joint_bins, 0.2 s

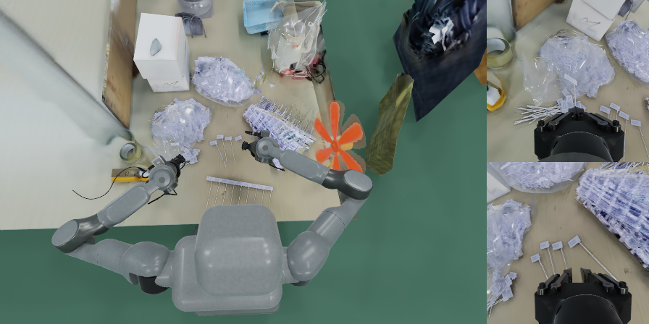R joints 10 44 -57 100 140 -14 52, 563 -71 110, 43 30 -85, -8 -93 -36, 19. L joints 18 -24 25 -125 -127 1 -71, 490 236 182, 64 0 -77, 43 -83 35, 1. Camera 9 -39 1346, 36 -2 -93, -3 -100 1

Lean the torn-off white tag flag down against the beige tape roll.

130 130 123 122 116 113 120 57 127 137 122 137 112 132 131 0
